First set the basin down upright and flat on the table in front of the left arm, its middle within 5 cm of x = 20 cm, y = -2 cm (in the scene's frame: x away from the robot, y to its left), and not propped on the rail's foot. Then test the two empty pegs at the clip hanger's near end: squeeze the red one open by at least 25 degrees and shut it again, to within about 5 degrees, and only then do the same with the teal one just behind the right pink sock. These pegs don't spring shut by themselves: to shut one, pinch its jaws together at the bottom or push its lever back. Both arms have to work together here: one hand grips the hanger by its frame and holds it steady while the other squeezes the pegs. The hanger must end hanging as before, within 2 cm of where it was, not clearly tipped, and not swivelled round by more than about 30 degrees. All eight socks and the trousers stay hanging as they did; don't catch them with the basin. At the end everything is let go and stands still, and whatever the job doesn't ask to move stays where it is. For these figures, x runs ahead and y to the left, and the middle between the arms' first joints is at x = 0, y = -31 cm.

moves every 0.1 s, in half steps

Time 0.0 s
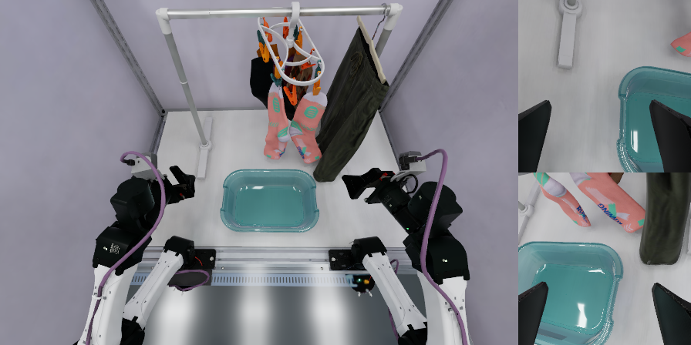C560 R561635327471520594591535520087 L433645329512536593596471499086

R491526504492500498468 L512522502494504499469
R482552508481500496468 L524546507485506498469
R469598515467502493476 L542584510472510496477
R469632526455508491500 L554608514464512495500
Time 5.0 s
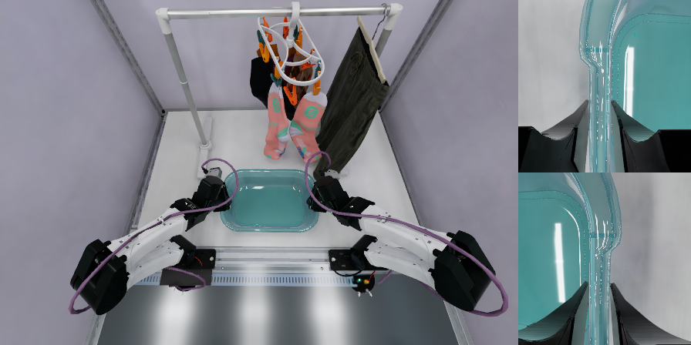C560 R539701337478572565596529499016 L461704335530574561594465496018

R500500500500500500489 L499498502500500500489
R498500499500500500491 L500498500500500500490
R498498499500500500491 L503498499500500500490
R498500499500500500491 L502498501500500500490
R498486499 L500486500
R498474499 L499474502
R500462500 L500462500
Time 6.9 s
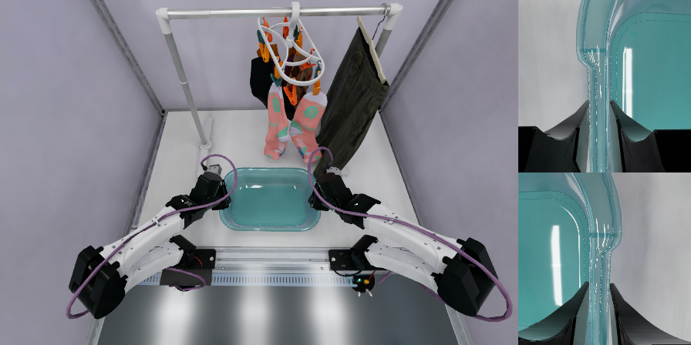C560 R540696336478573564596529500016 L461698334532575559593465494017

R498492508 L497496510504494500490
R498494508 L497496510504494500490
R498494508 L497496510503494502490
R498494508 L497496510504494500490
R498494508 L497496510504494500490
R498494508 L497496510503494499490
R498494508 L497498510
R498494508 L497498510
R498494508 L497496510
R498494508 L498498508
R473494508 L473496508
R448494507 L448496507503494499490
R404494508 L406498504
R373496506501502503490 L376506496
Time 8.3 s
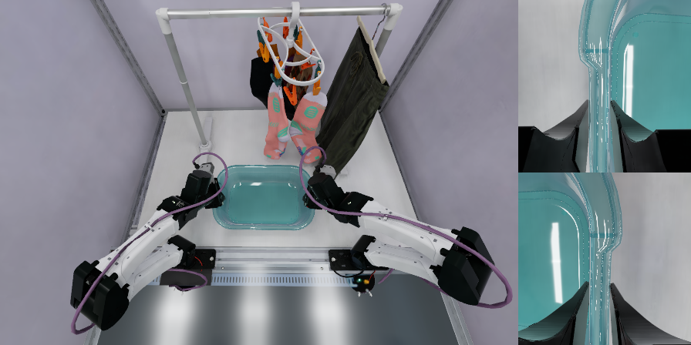C560 R531693337478571567596528501016 L453696335530573561593465496018

R358506500 L363514491
R357510493495502504490 L364518485
R365514488495504504490 L372514487500510500490
R366510489496504502490 L376508492504514498490
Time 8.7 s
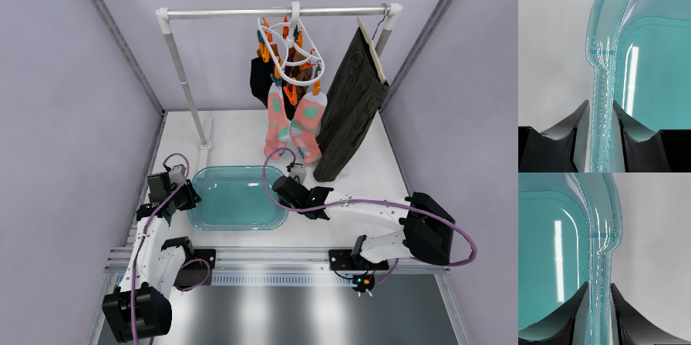C560 R508694338478571566596527503016 L429697334527574562593464503019

R365508490496506502490 L374502495505514498490
R363504494496506502490 L372496499505516498490
R366506493496504502490 L377498497507516499490
R370508493 L381502495507516499490
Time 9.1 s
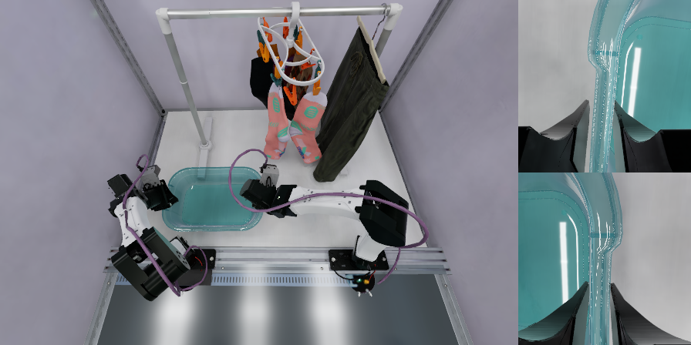C560 R485695337477572565596528503016 L406697334527575560593463505019

R405520492 L416514494510516499490
R435530493 L447524495510516499490
R473536494 L485530498511514497490
R488536498 L498528503512512495490
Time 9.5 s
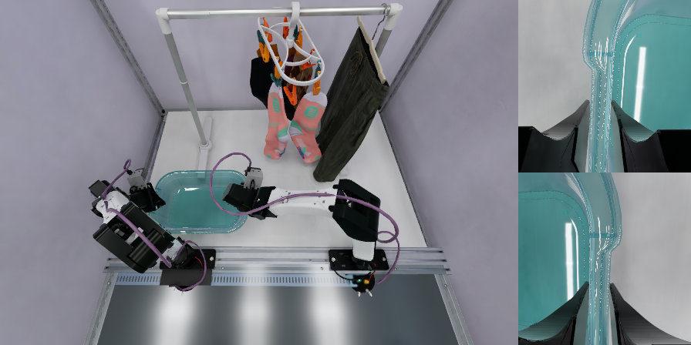C560 R474698336477573564596529502015 L395701333527577558594465502018

R496530502 L506522506512508495490
R500528504 L510518506513506493490
R503520506 L513512505515504494490
R507516504 L516510504513504493490
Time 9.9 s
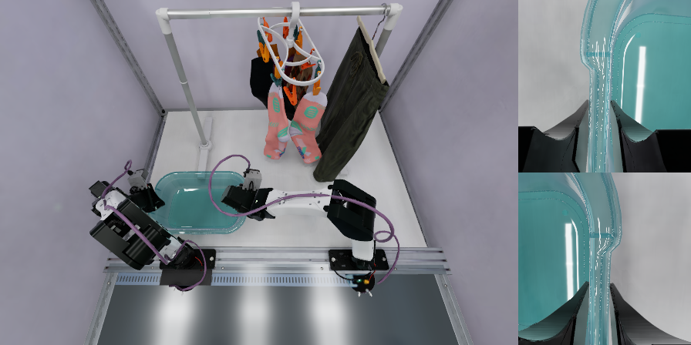C560 R472700336476573564596529502015 L394703333528577558594466500017

R507516504 L517510503512504491490
R507514504 L517508503512502491490
R507514504 L517508503512502491490
R509514505 L517508503512502491490
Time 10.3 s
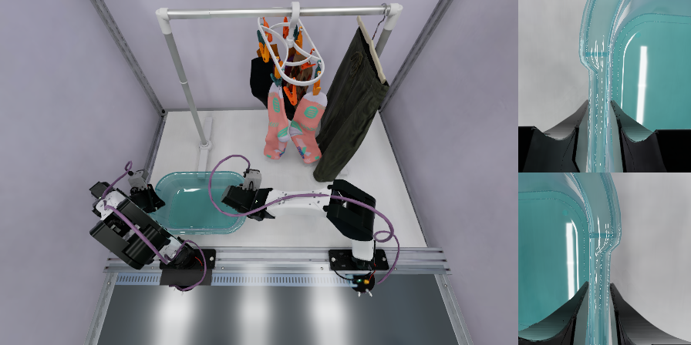C560 R472701336477573565596529502015 L394704333528576559594466500017

R508514502 L517504503511502493490
R508512502 L516500504508502493490
R506512501 L515496506507502492490
R506512501 L515498506507502492490
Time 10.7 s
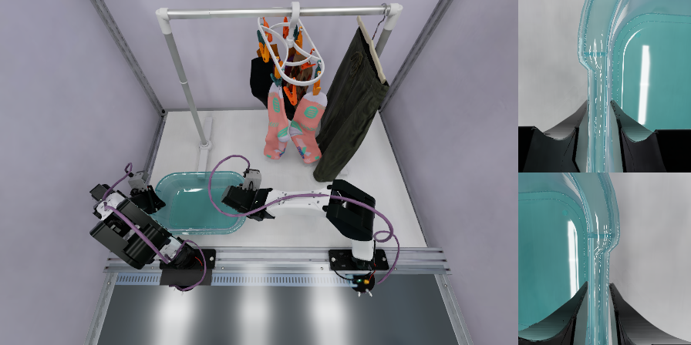C560 R472701336477572565596529502015 L394704333528575560594466499017

R507512499 L516498504507502492490
R507510499 L516498504504502493490
R507510499 L516498504504502493490
R507508499 L516498504504502493490
